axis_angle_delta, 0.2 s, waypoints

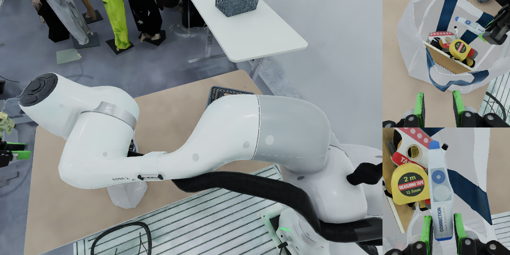R 417 167 224, 8 -5 -100, -14 -99 3, 23. L 467 381 339, 17 -57 -81, -85 -51 17, 33. Camera 133 20 774, 48 -17 -86, -35 -94 -1

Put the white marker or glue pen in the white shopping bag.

right position: 0.2 0.2 -1.5; rotation: 0.02 1.00 0.00 1.6; gripper: 0.0
left position: 0.0 0.0 0.0; gripper: 3.3
